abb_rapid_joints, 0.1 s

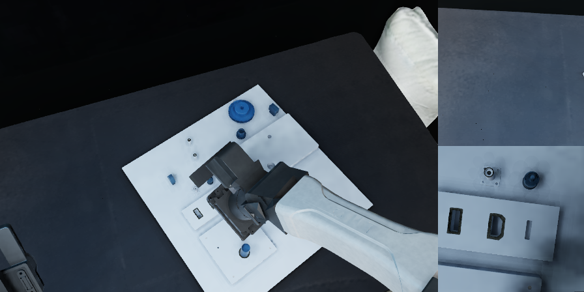R joints 23 100 67 -38 0 0, 312 -121 36, 29 12 -95, 38 -93 0, 28. L joints 0 71 69 -41 0 -1, 330 251 208, 73 0 -69, 1 -100 2, 74. Camera 148 7 755, 42 -18 -89, -37 -93 1
T_ROB_R: MoveAbsJ [22.6,100.0,66.5,-38.3,0.3,0.3], vmax, fine, tool0;
T_ROB_R: g_MoveTo 27.9;
T_ROB_L: MoveAbsJ [0.3,71.4,69.3,-41.3,0.0,-0.9], vmax, fine, tool0;
T_ROB_L: g_MoveTo 73.8;

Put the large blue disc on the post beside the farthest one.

T_ROB_R: MoveAbsJ [22.0,98.0,70.7,-44.2,0.3,0.0], vmax, fine, tool0;
T_ROB_R: g_MoveTo 27.6;
